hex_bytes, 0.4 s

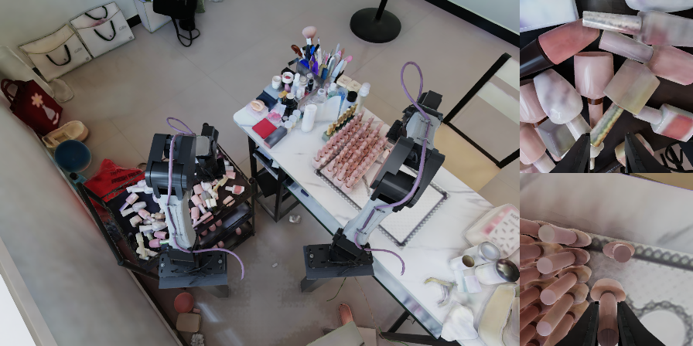R 461 838 544, 17 94 30, 81 4 -58, 11. L -180 992 485, 4 100 1, 98 -4 22, 22. Camera 1067, -1 89 46, 100 1 0

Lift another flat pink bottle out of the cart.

8017FB8037F67FA802FFF8027FD7FD80F7FA805C1C
